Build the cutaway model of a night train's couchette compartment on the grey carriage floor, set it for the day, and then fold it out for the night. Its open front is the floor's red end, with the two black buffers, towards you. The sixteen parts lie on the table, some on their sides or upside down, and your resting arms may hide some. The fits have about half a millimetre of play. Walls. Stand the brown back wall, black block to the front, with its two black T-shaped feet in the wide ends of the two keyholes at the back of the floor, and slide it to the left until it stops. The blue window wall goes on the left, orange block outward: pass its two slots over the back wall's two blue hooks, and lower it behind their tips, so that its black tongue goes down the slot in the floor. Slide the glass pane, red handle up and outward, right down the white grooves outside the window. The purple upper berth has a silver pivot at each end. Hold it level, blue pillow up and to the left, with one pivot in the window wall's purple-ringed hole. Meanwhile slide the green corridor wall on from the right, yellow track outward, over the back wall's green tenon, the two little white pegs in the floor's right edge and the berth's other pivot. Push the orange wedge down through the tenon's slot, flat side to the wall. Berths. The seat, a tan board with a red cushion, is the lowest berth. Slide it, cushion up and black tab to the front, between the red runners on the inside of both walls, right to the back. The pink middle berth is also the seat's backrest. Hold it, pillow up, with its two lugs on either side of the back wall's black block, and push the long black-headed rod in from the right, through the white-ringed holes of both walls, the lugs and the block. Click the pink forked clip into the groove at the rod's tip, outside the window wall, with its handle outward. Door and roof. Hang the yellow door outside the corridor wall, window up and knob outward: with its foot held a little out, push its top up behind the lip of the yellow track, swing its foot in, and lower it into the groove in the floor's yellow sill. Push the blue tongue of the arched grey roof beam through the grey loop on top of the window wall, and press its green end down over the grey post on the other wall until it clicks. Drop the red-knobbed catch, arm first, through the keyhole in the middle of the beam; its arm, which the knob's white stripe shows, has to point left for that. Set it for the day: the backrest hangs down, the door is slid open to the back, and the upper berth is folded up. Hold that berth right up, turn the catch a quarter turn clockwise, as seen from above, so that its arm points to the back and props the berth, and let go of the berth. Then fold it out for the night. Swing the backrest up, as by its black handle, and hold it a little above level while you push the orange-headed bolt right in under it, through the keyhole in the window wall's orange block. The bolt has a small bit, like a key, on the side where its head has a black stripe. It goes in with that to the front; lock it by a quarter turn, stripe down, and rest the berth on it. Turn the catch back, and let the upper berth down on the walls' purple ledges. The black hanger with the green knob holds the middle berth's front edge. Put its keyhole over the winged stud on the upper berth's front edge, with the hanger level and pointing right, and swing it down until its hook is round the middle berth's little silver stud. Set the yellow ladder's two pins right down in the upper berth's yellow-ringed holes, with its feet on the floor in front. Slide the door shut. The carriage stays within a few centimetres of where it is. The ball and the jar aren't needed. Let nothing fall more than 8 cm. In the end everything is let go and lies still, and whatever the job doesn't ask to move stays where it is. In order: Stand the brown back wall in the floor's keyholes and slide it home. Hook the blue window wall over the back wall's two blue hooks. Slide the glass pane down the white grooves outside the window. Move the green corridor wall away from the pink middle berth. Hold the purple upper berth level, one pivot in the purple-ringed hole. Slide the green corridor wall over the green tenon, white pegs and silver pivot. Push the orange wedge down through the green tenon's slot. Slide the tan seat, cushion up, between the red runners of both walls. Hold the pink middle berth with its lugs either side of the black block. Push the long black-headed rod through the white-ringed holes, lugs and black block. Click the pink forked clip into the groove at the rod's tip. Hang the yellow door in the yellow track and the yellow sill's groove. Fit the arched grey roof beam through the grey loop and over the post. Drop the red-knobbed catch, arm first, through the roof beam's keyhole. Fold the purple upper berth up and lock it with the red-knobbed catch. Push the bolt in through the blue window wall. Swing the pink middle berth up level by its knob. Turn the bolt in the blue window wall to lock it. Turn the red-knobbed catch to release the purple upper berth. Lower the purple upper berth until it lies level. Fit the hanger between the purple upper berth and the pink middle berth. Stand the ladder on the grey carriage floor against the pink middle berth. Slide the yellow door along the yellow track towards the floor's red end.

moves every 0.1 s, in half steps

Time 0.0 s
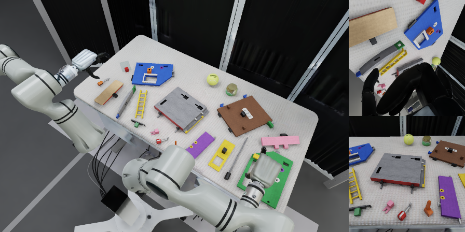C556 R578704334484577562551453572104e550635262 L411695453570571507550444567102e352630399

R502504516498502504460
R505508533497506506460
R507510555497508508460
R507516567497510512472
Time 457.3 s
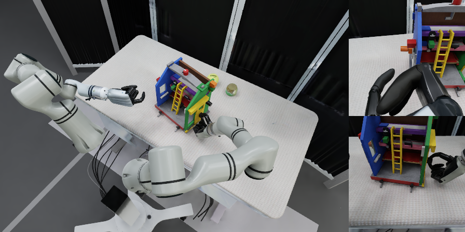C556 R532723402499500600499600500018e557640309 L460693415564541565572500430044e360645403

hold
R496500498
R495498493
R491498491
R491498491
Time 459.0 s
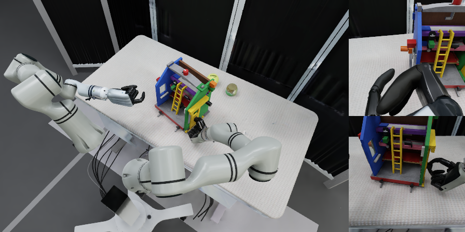C556 R526723396499500600499600500018e558637307 L460693416564541565572500430044e360645403

R489498491
R491498491
R491498491
R491500491
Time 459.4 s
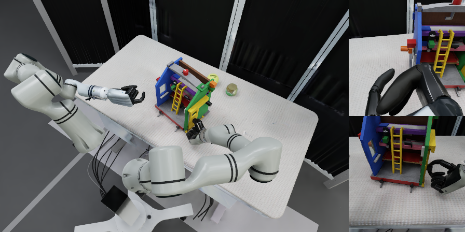C556 R524723394499500600499600500018e558636307 L460693416564541565572500430044e360645403

R491500491
R493498491
R493498493
R493500493
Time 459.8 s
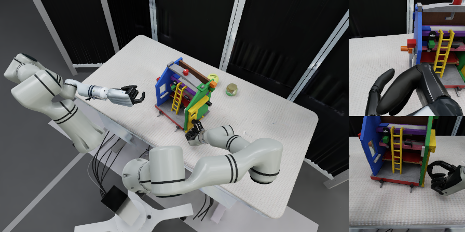C556 R523723393499500600500600500018e558636306 L460693416564541565572500430044e360645403

R500500500
R500500500
hold
hold
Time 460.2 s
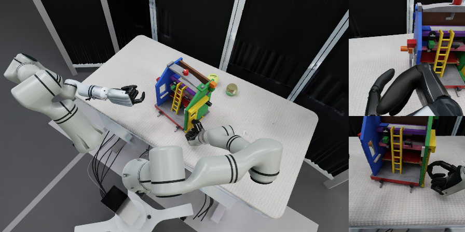C556 R523723393499500600499600500018e558636306 L460693416564541565572500430044e360645403

hold
R500500500500500500520
R500500500500502500520
R500500500500502500515
R498500500500498498505
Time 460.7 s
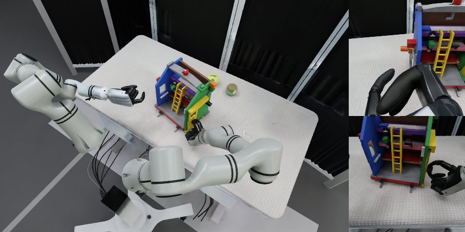C556 R523723393499500600499600500026e558636306 L460693416564541565572500430044e360645403

hold
hold
hold
hold
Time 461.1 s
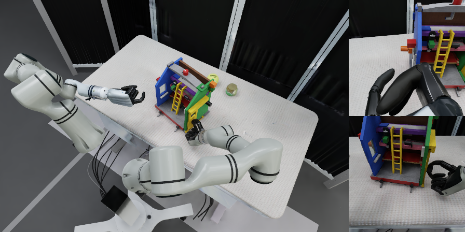C556 R523723393499500600500600500026e558636306 L460693416564541565572500430044e360645403

hold
hold
hold
R503500490
R504500480
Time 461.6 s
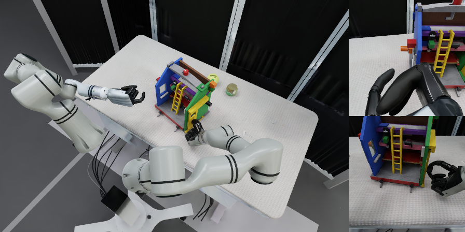C556 R523723392499500600499600500026e558636304 L460693416564541565572500430044e360645403

R516496459
R526492444
R536484439
R540476442
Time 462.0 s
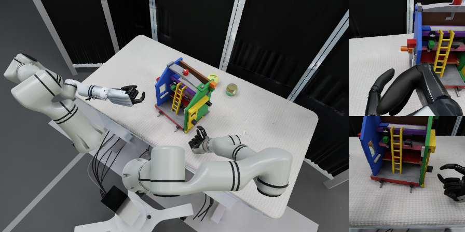C556 R527720381497500600500600500027e559631295 L460693416564541565572500430044e360645403

R539476450
R541476450
R541470450
R543472450500506502500
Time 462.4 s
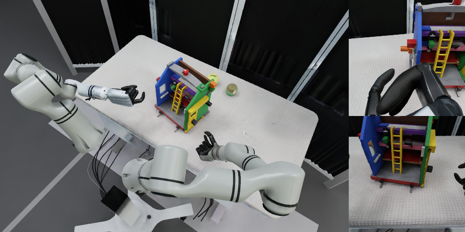C556 R535714370497499600500600501027e558624283 L460693416564541565572500430044e360645403

R529482467500506502500
R523484472
R519482474
R523486474
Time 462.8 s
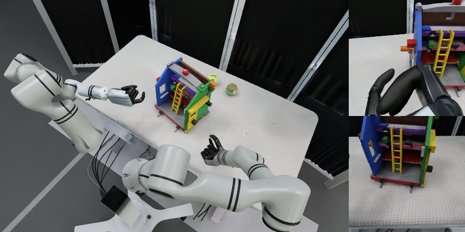C556 R538711365498499600500600501027e556622276 L460693416564541565572500430044e360645403

R518490478
R518492482
R516492485
R513494489
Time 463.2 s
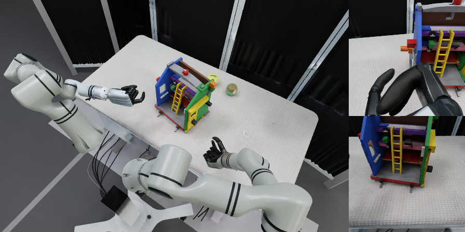C556 R540709362499499600500600501027e555621272 L460693416564541565572500430044e360645403

R513494489
R513494489
R513494489
R511496491
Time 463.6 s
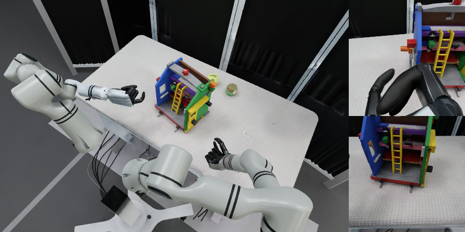C556 R542708360499499600500600501027e554621270 L460693416564541565572500430044e360645403

R509498495
R504500498
R504500498
R504500498
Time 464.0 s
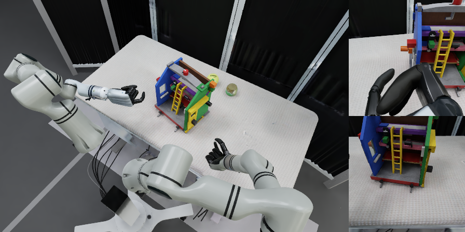C556 R542708360499499600500600501027e554621270 L460693416564541565572500430044e360645403

hold
hold
hold
hold
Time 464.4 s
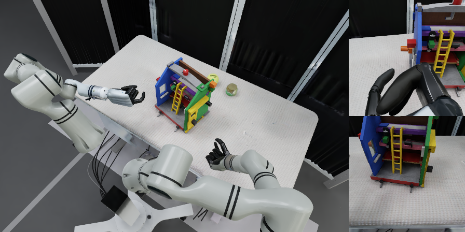C556 R543708359499499600500600501027e554621269 L460693416564541565572500430044e360645403

hold
hold
hold
hold
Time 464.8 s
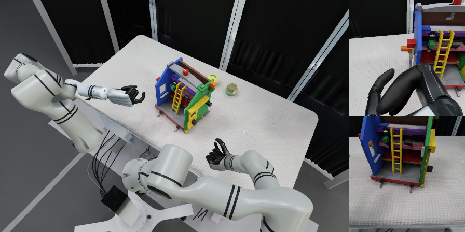C556 R543708359500499600500600501027e554621269 L460693416564541565572500430044e360645403

done
